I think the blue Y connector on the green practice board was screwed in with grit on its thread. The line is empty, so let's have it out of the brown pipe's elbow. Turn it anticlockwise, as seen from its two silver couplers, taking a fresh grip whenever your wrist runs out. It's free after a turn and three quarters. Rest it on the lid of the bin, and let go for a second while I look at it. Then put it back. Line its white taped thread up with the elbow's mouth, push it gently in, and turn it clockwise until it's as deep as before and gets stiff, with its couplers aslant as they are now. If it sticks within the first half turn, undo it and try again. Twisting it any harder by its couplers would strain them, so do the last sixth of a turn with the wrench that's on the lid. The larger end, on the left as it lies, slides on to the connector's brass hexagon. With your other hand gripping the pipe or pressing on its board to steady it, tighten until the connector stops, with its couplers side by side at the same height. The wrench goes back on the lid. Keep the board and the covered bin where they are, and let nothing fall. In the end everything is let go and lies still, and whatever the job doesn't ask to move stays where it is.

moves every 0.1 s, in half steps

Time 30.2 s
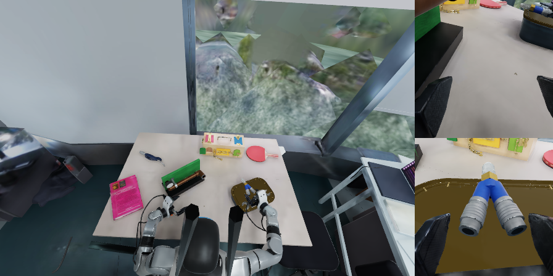C547 R578734365461534586592502540073e580703285 L479734350577522560564482425083e442726276

hold
hold
hold
hold
hold
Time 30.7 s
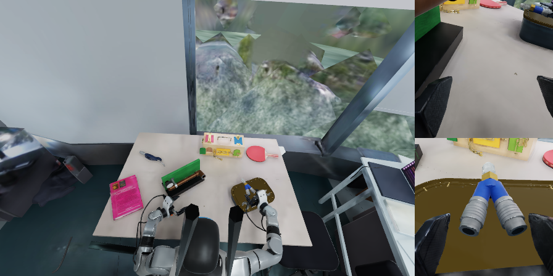C547 R578734365461534586592502540073e580703285 L479734350577522560564482425083e442726276

hold
hold
hold
hold
hold
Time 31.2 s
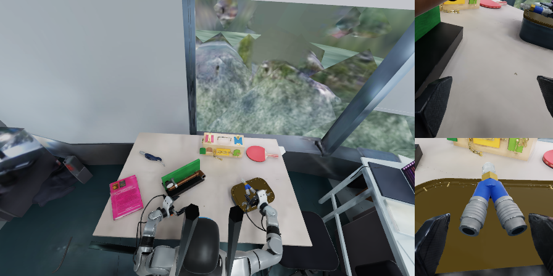C547 R578734365462534586592502540073e580703285 L479734350577522560564482425083e442726276

hold
hold
R502502500500500500474
R502502500500500500474
R500500500500500500485
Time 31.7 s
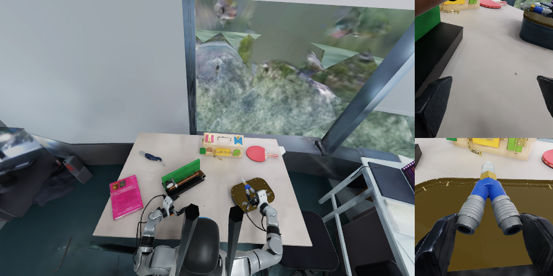C547 R578734365462534586592502540058e580703285 L479734350577522560564482425083e442726276

R496500500500498500490
R498500500500498500490
R500500500500500500490
R498480502500498498490
R498460504500498496490
R464430499502494480490
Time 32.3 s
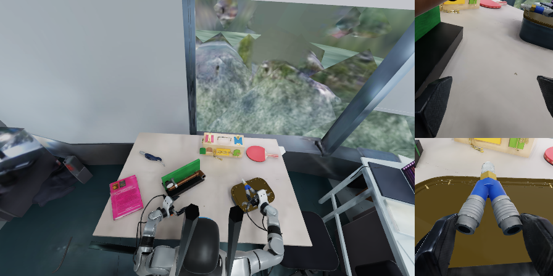C547 R578733364462538584591500541058e581700284 L479734350577522560564482425083e442726276

R428402498511490465490
R381402494518482454490
R355418492520478450490
R353434491523476442490
R354446486525474438490
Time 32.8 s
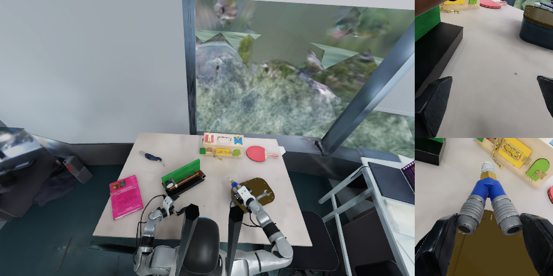C547 R553719361467546582578465551058e583689283 L479734350577522560564482425083e442726276

R358458486525474436490
R361462490526472434490
R385472496525476438490
R412480502525482444490e442510591
R447484511521490460490e453506564
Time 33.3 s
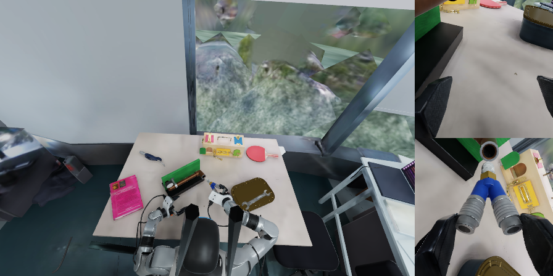C547 R524716359469550581542430558058e575690300 L479734350577522560564482425083e442726276

R465482519518494474490
R488476521515498489490
R491476515512498499490
R495474510512500503490
R493470511512498503490
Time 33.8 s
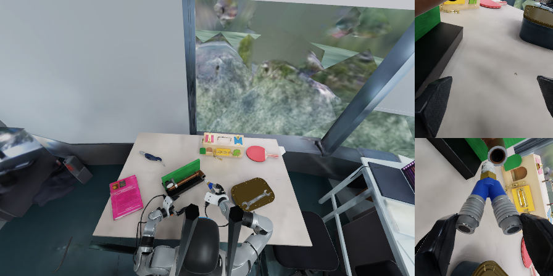C547 R523717360473551582534426557058e572691304 L479734350577522560564482425083e442726276

R493470511512498503490
R491470509510498503490
R493476507508498503490
R495484506506500503490
R496490504
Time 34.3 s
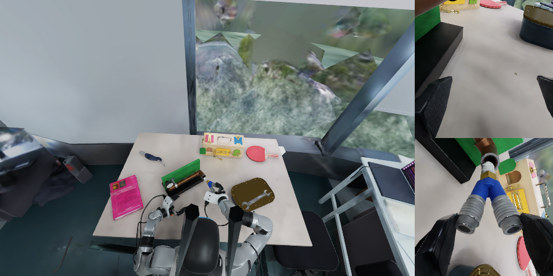C547 R522714361472547584535424555058e571690305 L479734350577522560564482425083e442726276

R498492504
hold
hold
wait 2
R503504506500498498506
R505508510498498498500
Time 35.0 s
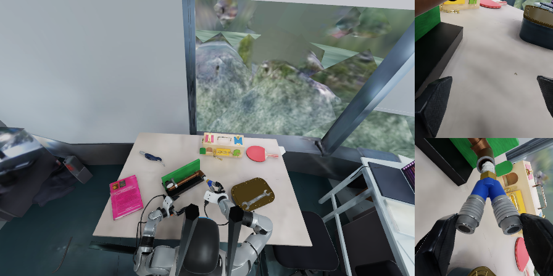C547 R521713362471546584535423554058e571690305 L479734350577522560564482425083e442726276

R499512512
R495514514
R491512515
R491512513
R495510512
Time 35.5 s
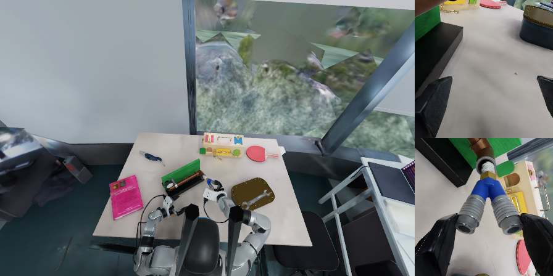C547 R520715365471547584535424554058e570691306 L479734350577522560564482425083e442726276

R495508510
R495506508
R495504506
R494502503502494502500
R494498501504490504500
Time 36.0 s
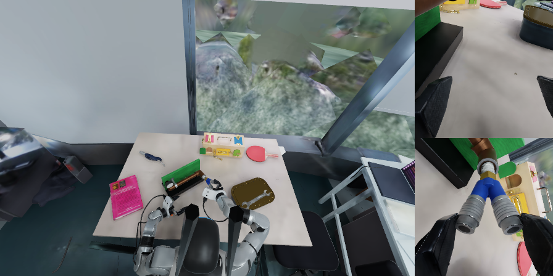C547 R519716366470547583534424555058e569691306 L479734350577522560564482425083e442726276

R490496497507482509500
R486494495509478513500
R483494493512472519500
R483492493514470519500
R481492494511472517500
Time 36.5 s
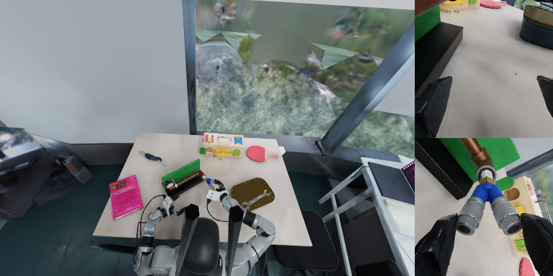C547 R520716367455538581534424555058e574692301 L479734350577522560564482425083e442726276

R481494494509476513500
R483494493505484510500
R485496493503490506500
R485496493500494504500
R487496493500494504500
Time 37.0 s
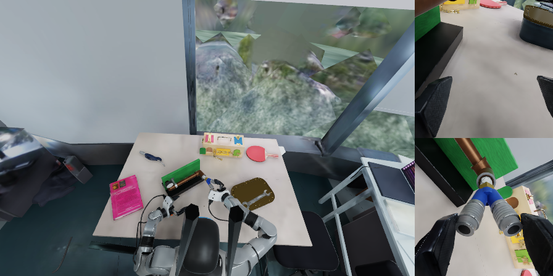C547 R519715367449534579533423555058e576693299 L479734350577522560564482425083e442726276

R487498493
R488498495
R490498495
R492500495
R494500497
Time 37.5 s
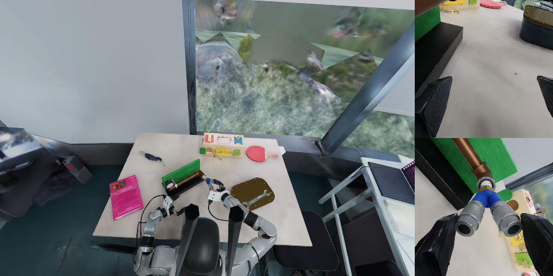C547 R518715366447533578533423555058e576693299 L479734350577522560564482425083e442726276

R496500496
R498502496
R498502498
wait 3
R498502498525490464490
R498502498550480429490
R498504496568470406490
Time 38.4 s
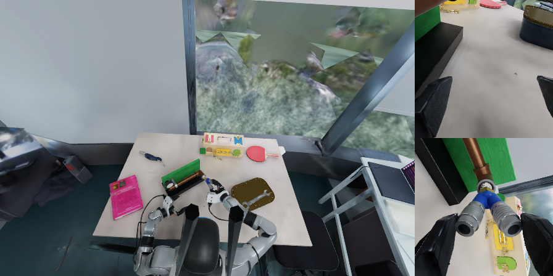C547 R517715366448532579509410542058e575691300 L479734350577522560564482425083e442726276

R500504498570466402490
R502504500570464402490
R504504500570464400490
R504504500570462400490
R506504501570462402490e498488502
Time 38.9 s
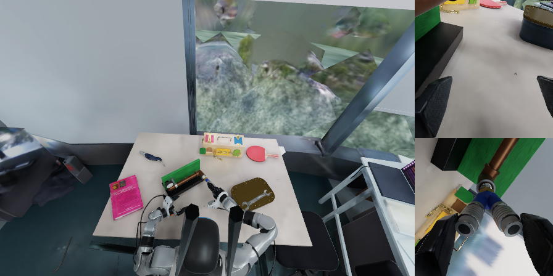C547 R517715366448530580437423488058e574684302 L479734350577522560564482425083e442726276

R504504502570462402490e498490500
R504504502570464400490
R504502502547476434490
R504502502524488470490
R504502502507498493490
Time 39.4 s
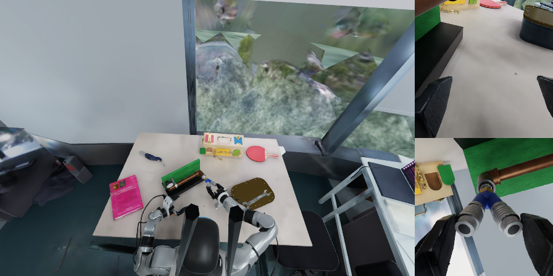C547 R517716366447529580416471454058e573682303 L479734350577522560564482425083e442726276

hold
hold
hold
hold
hold
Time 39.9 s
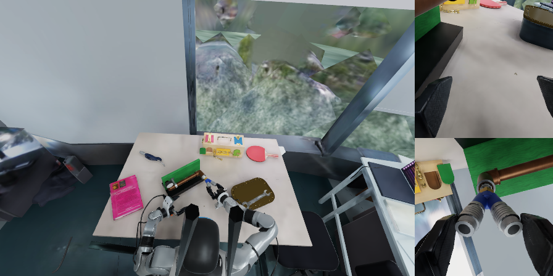C547 R518716366447529580416472454058e573682303 L479734350577522560564482425083e442726276

hold
R500498504496502502490
R499498506494502504490
R499498506485506517490
R496498504478510528490
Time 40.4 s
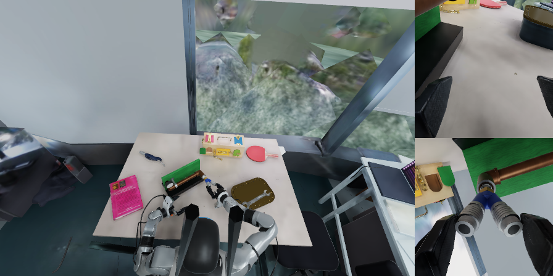C547 R517716366447529579416468456058e573682303 L479734350577522560564482425083e442726276

R496498502475512536490
R498498500475514538490
R498496500461522558490
R498496500446530577490
R498496500436534592490
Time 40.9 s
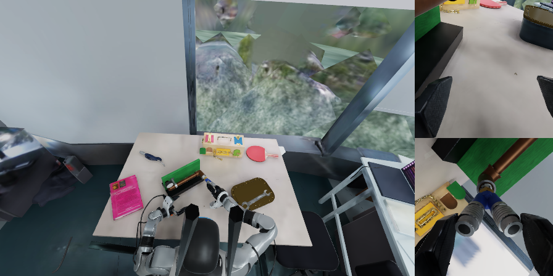C547 R517716366447530579435426484058e574686302 L479734350577522560564482425083e442726276

R498496500434536596490
R498494500434536596490
R498494500434536596490
R498494500434534596490
R498494500434534596490e499548490
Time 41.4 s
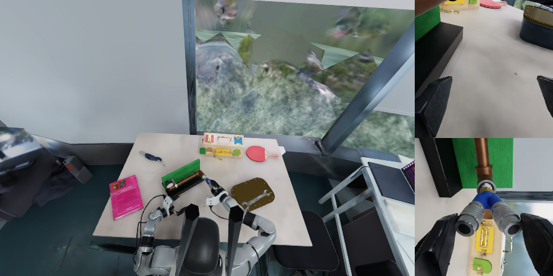C547 R517715366448530580503407537058e574693301 L479734350577522560564482425083e442726276

R498494500434534596490e495552490
R500492502436536594490
R502492502436534594490
R502494502436534594490
R502494502434534596490
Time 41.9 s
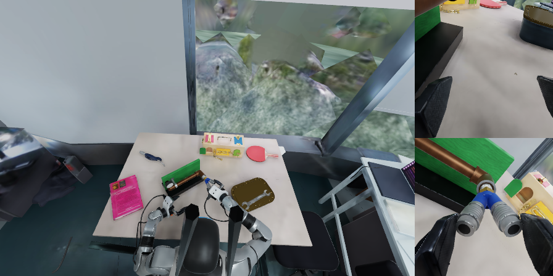C547 R517715367448531580569459560058e572703299 L479734350577522560564482425083e442726276

R500496502434534596490
R500496500457522562490
R500496500480510530490
R498496498495502506490e494510501
hold
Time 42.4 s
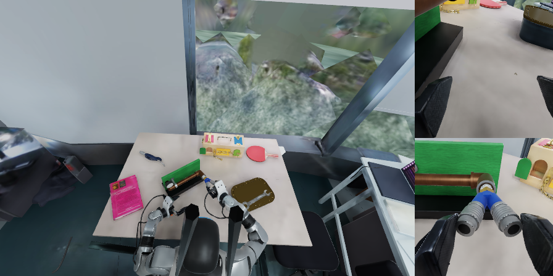C547 R517715367448532579584499555058e570709298 L479734350577522560564482425083e442726276

hold
hold
hold
hold
hold
R498498498502498502526
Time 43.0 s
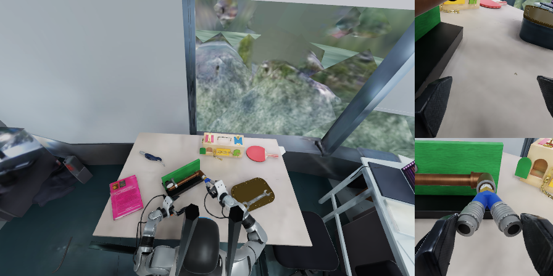C547 R517715367448532579584500555062e569709298 L479734350577522560564482425083e442726276

R500498498502498502526
R500496500502500502517
R500496502
hold
hold
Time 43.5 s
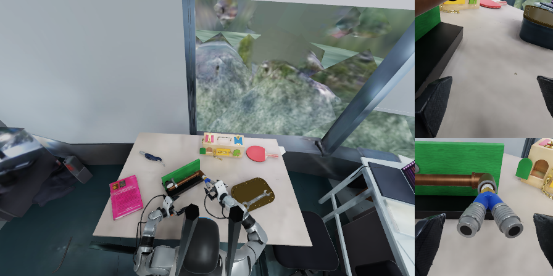C547 R517715367448532579583500555082e570709298 L479734350577522560564482425083e442726276

hold
R500500500521486464500
R498502500544472426500
R496504500560462403500
R494510499564460398500
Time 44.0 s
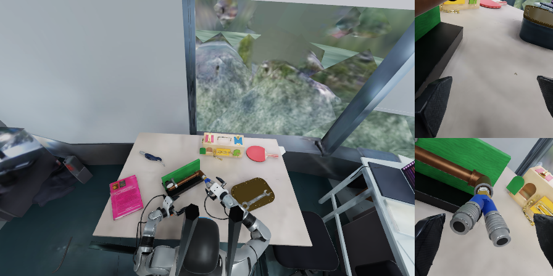C547 R517713368448532579564453561082e572702300 L479734350577522560564482425083e442726276

R496512498566460398500
R496512496565460396500
R496512498565460396500
R498514498565460396500
R500514500565460396500
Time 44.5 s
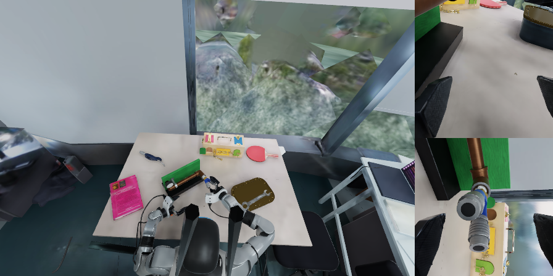C547 R516713368448531579490405531082e574692302 L479734350577522560564482425083e442726276

R504516500565462396500e500478504
R506514499567462396500e500482502
R508512501569462396500
R508506503571462396500
R508510503569464396500
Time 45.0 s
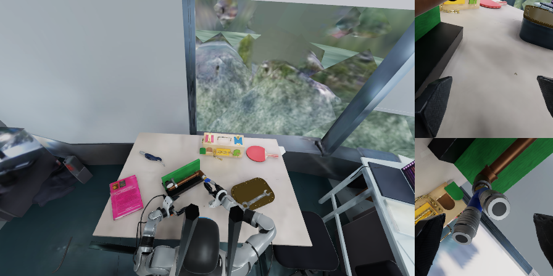C547 R515715367447531579425440473082e573687303 L479734350577522560564482425083e442726276

R508510503567464396500
R508510501567464396500
R510510503544478432500
R510508503521490468500
R510504505505500492500
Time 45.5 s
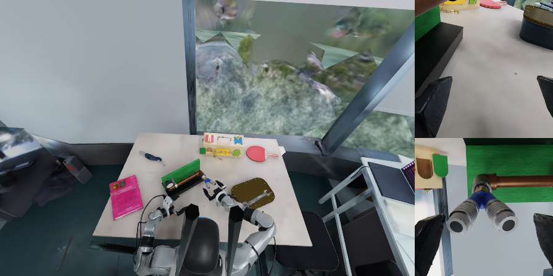C547 R515716367446532578417497444082e572683304 L479734350577522560564482425083e442726276

R508500505
R508500505
R506498505
R504498504
R502498504
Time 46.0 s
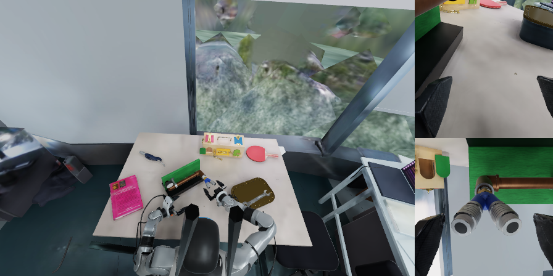C547 R516716367447532579417498445082e572683304 L479734350577522560564482425083e442726276

hold
hold
hold
hold
hold
R500500498500500500469
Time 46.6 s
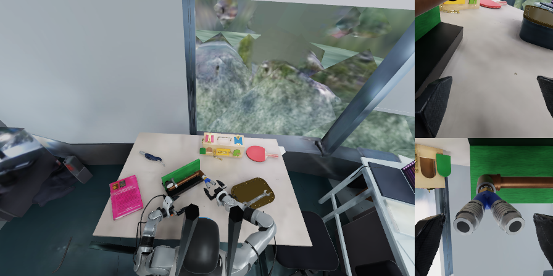C547 R516716367448532579416498445076e572683304 L479734350577522560564482425083e442726276

R498500498500500500469
R498500498500498500482
R502500502500500500494
R500500500500500500494
R500500500500500500494
R500500500479514538504
R500498500456528574500
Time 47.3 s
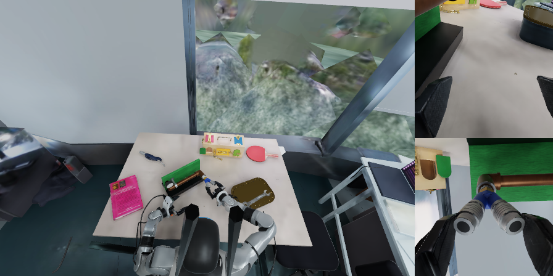C547 R516716367447530579415486449058e573684304 L479734350577522560564482425083e442726276

R502498502436538600500
R502498502431538604500
R502498502429538604500
R502498502429540604500
R502498502429540604500
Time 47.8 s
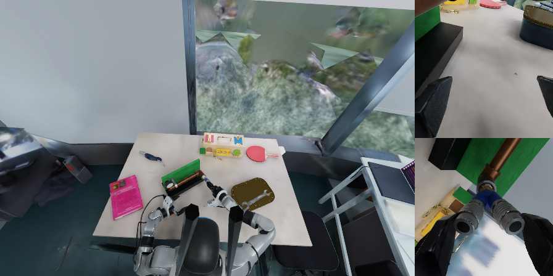C547 R516716368448530580448415498058e574691302 L479734350577522560564482425083e442726276

R502498502431540606500e501550488
R502498502431538606500e497554488
R502498502431538604500
R500496502429536604500
R500496502429538604500
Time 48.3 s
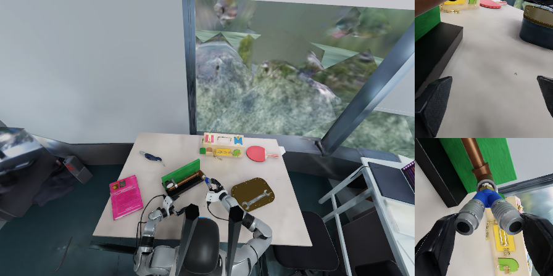C547 R516716368448531580527417550058e572702300 L479734350577522560564482425083e442726276

R500496500431538606500
R500498500431538604500
R500496502431538604500
R500496502431536604500
R502496502456524568500e462544497
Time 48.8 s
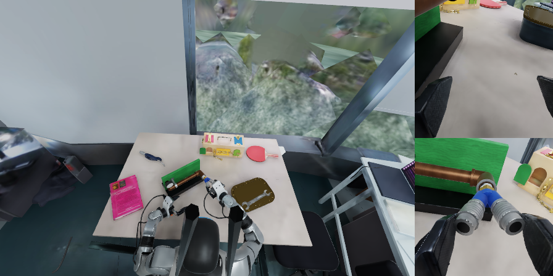C547 R516716369447532579581492558058e566713299 L479734350577522560564482425083e442726276

R502496500481512532500e478524498
R500496500497502508525
R500496498500500502525
R496498496500498502516
R496496496
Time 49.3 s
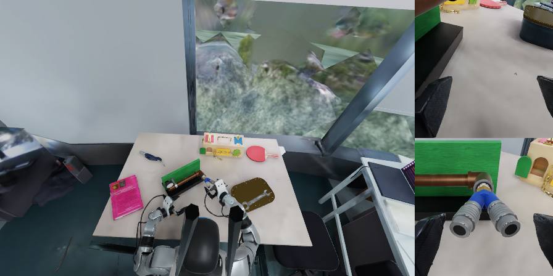C547 R517716369448532579584502554082e563715299 L479734350577522560564482425083e442726276

R496496496
R496498496
R498498498
R498500500525488464500
R498502500548474428500
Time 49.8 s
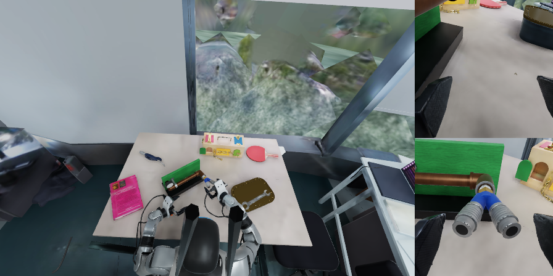C547 R517715369448531579581489558082e565714299 L479734350577522560564482425083e442726276

R496504500566464402500
R490506497568460398500
R492508497568462398500
R492508497567462396500
R494506499567462396500
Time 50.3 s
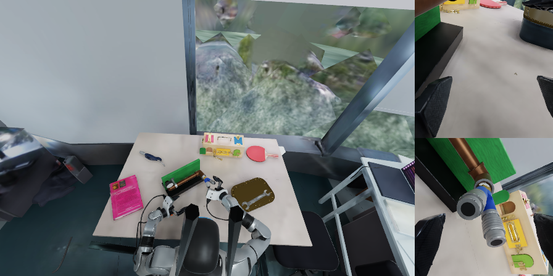C547 R516715369448530580525416548082e572702300 L479734350577522560564482425083e442726276

R498506498567462396500
R500508500567462394500
R502508502569464394500
R504508502569464394500e501474506
R506508503569464394500e500478504
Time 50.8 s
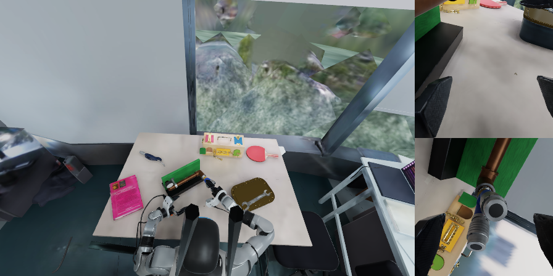C547 R515716368447531579446416497082e573693302 L479734350577522560564482425083e442726276

R506504505571464394500
R507498507573464393500
R508502505571464396500
R508502505571464396500
R508502505548478430500
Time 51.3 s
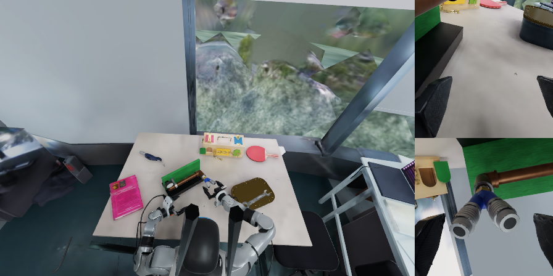C547 R515716367446530579416487448082e573687303 L479734350577522560564482425083e442726276

R509502507523492466500
R509500507507500491500
R507494507506502497500
R505492508506502497500
R505492510
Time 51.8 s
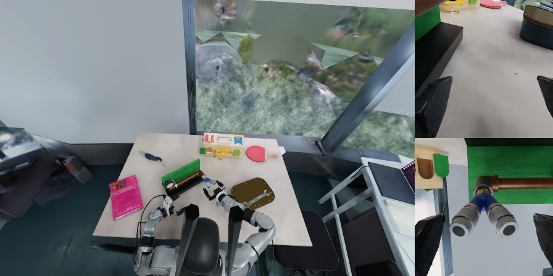C547 R515717367447531579417498445082e573686303 L479734350577522560564482425083e442726276

R505494508
R502494504
R498496502
hold
hold
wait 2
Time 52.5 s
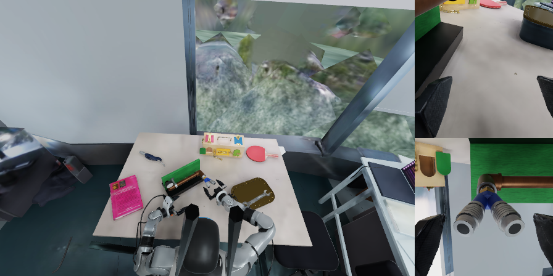C547 R516717368448530580416499445082e573686304 L479734350577522560564482425083e442726276

R500500500500500500469
R500500500500500500469
R500500500500500500482
R500500500500500500494
R500500500500500500494
R500500500500500500494
R500498500477512536504
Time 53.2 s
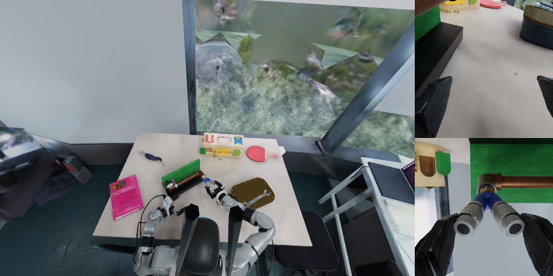C547 R516717368447530580416497446058e573687303 L479734350577522560564482425083e442726276

R500498500454526574500
R500496500436536600500
R502496502431538604500
R502496502429538606500
R502496504429538606500
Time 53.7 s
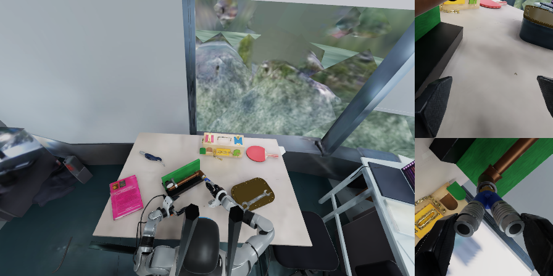C547 R516716369448530580436425486058e573693302 L479734350577522560564482425083e442726276

R502496502431538606500
R502496502431538606500
R502496502431538606500
R502496502431538606500e485560487
R502494502431538604500e479564488
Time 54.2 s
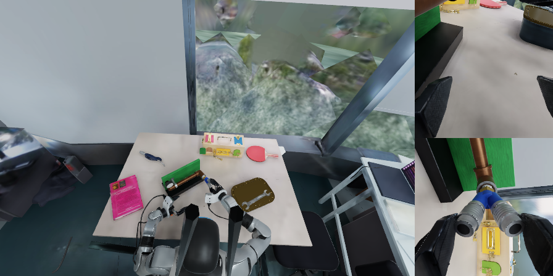C547 R516716369448530580512410541058e571703300 L479734350577522560564482425083e442726276

R502494502431536604500
R502496502431536604500
R504498502431536604500
R504498502433538604500
R502498502433536604500
